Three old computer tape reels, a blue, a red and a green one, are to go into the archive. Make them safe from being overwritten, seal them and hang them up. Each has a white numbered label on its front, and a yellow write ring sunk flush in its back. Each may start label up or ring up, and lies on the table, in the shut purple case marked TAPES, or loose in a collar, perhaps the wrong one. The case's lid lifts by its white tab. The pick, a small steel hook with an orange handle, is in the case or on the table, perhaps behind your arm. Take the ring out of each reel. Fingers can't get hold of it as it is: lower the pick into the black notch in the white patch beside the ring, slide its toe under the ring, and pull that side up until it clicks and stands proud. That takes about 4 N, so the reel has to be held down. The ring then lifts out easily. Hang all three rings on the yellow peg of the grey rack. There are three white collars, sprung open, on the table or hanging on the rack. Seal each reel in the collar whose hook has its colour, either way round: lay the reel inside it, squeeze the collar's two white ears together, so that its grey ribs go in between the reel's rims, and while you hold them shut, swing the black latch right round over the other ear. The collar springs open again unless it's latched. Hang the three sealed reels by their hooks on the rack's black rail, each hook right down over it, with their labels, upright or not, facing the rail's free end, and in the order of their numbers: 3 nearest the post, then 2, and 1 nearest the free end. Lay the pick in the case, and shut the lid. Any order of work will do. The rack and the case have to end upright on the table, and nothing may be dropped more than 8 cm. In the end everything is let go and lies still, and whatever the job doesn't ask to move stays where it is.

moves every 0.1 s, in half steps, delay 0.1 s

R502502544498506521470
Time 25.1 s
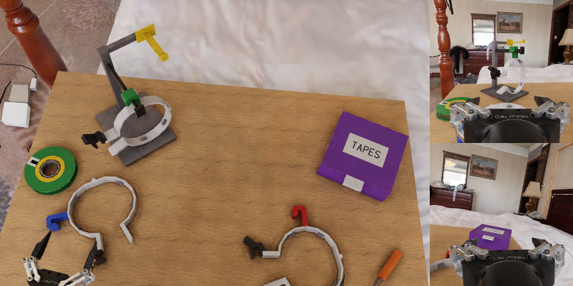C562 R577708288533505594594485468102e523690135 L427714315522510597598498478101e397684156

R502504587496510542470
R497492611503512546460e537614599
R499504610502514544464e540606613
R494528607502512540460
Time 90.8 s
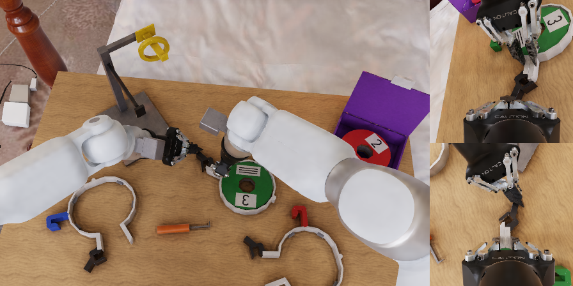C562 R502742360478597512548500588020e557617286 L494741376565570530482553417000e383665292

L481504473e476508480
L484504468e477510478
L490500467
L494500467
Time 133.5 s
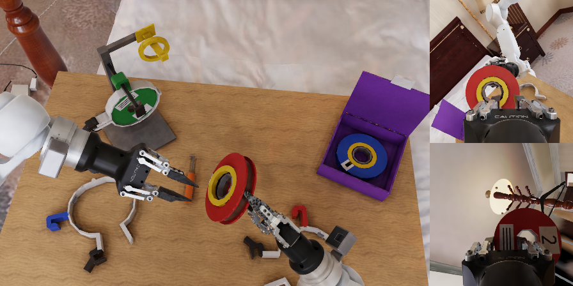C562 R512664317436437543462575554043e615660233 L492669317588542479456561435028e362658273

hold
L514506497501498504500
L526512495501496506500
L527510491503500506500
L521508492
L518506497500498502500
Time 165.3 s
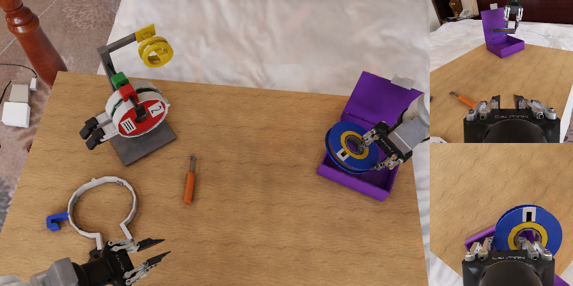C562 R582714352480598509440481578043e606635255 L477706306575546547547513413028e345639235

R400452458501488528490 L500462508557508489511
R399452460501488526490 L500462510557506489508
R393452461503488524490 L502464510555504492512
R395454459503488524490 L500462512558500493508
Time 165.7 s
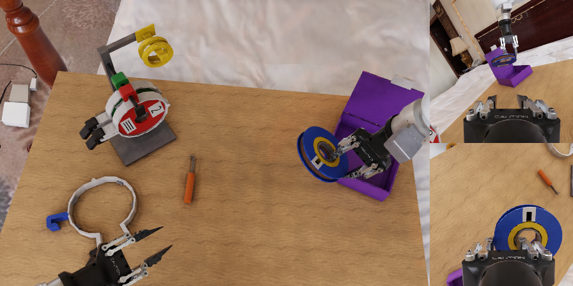C562 R565706344462592506439470573043e609634250 L478697307581520555543543421039e345638234

R394454457503488524490e509488482 L502460512560498493511
R396456459502488522490e508488486 L504460511560494495508
R398456456500488520490 L503458514558490497509
R394456457500488522490 L505456513558488497505
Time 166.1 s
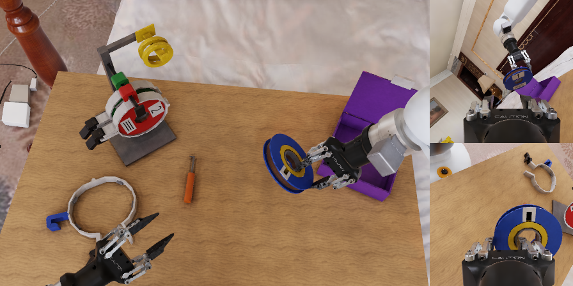C562 R541697334445584502439459568043e611633247 L479685309580486559548574453054e347647243

R394456457502488522490 L505454515559484501500
R396458455500488522490 L505454515558480503500
R395458453500488522490 L505446515558476503500
R396458455500488522490 L505444515556474506500
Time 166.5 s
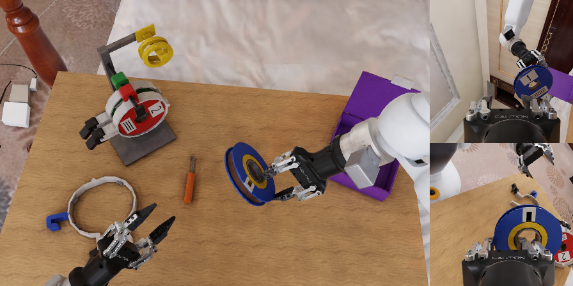C562 R521689325433574497441449563043e611633246 L479674312572461557550587496057e350656251

R393456453501486524490 L504466509531486504500
R394454455501484524490 L501490504508496500500
R438472473501490514490e492522514
R478488490e497518505
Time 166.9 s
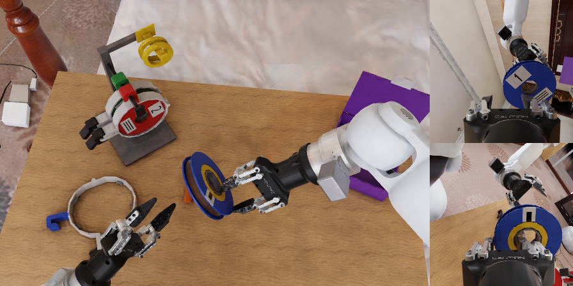C562 R501681316423563490444440557043e610635248 L480669313568452555547586517057e352660255

R498496502
R498494502
R498494502
R498496502
R498496502
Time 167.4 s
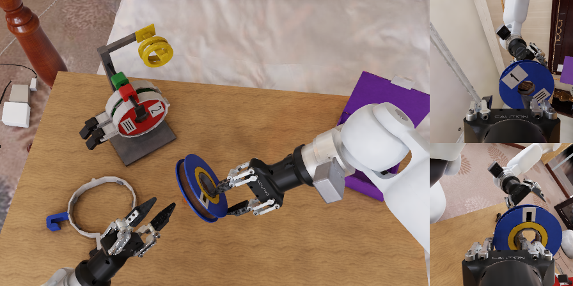C562 R500680315422562489444440557043e610637249 L480669313568452555547586517057e352660255

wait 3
L520492510502496498500
L534486518502494498500
L535486514500496498500
L525484512
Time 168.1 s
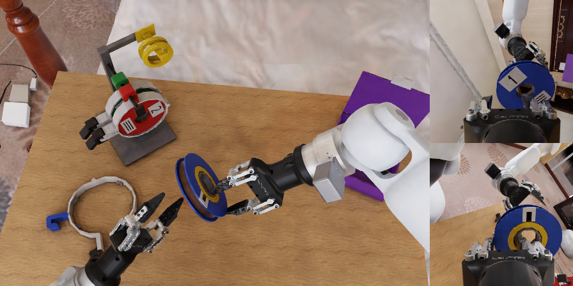C562 R500680315422562489444440557043e610637249 L484668316566451557548586519057e355664258

L520484510
L516486511
L512490508502498500500
L510492508
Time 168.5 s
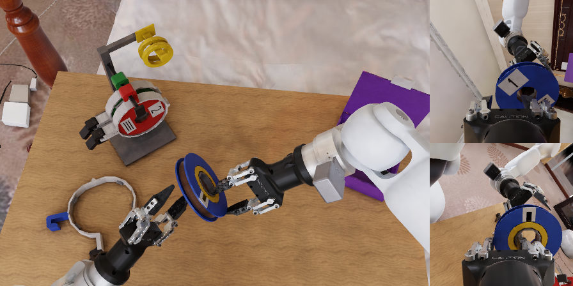C562 R500680315422562489444440557043e610637249 L488665318565450557548586520057e357666261

L510492508
L510492510
L510492510
L510492508
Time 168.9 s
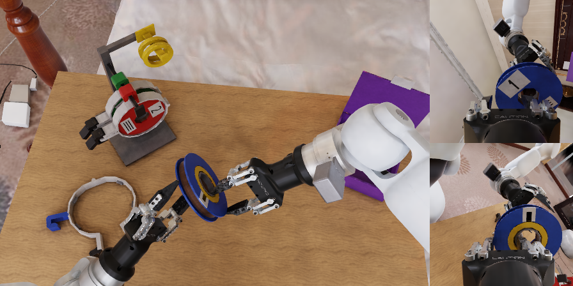C562 R500680315422562489444440557043e610637249 L490664319565450557548585520057e358667263

L505496505500500500460
L502498502500500500460
L500500502500500500460
L500500502498500500460
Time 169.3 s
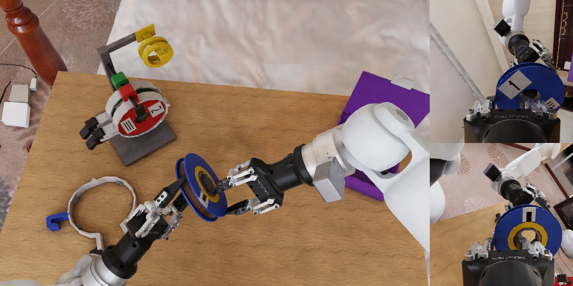C562 R500680315422562489444440557043e610637249 L490663320565450557548585521043e359668263

L500500502498500500460
L500500502500500500460
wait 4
R500500498500500500515
R500500498500500500515
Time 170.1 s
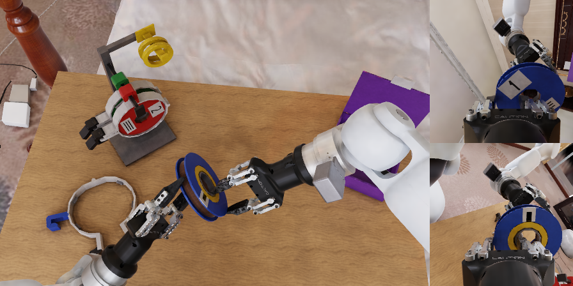C562 R500680316422562490444440557043e610637249 L491663320565450557548585520043e359668263

R500500498500500500513
R502504500500500498505
R502504500
R502504502
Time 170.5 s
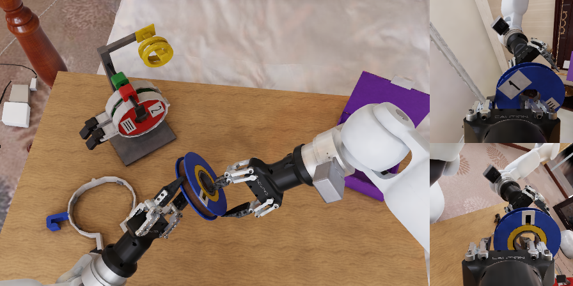C562 R499680315422562489444439557056e610637249 L490663321565450558547586520043e358667263

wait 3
R527480505
R556456508
R560452517491522494500 L486464521
R548464517481542485500 L472428544
R526488509474548482500 L461402554
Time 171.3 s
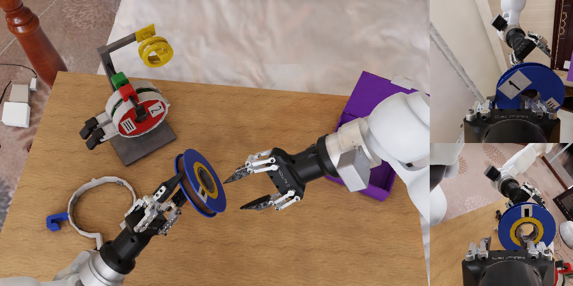C562 R508674317423563492447443563056e612634246 L490662322565451558548586519043e358666263

R509506506474552482500 L463402552
R495524507477556484494 L463402552
R490532510479556486494 L463402552
R483544509479556488493 L477438531
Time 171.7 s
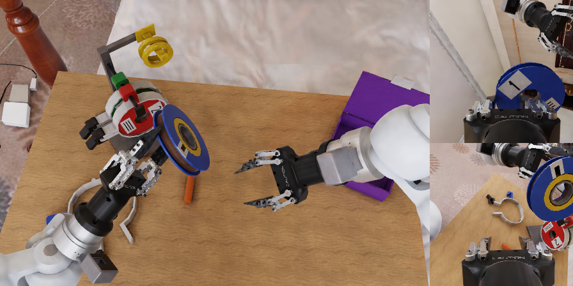C562 R511676322433573511477465591054e614630240 L482641334565451558548586519043e352655258

R478548510484558489495 L490478510
R471556510486558492495e495516517 L499502504
R467562508489558494500e480448524 L498504502
R463572509489558496495 L498504502
